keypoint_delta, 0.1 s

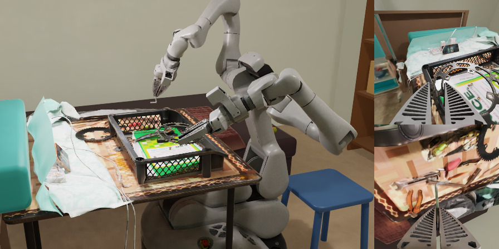R -147 581 2018, -36 82 44, -93 -33 -14, 4. L -15 557 1380, -85 53 3, 4 1 100, 30. Camera 720, 0 34 94, 100 0 0

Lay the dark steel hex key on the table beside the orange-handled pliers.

R547525566511505496519509501 L500500500499500470501501530
